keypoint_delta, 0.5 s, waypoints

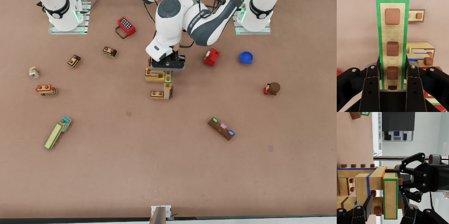R 8 878 609, -8 1 -100, -1 -100 -1, 51. L 14 878 499, 0 100 -1, -100 0 4, 32. Camera 1050, 1 95 32, 100 -2 0

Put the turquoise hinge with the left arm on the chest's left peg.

R438470518471555525439532502 L501502499532500503467500505
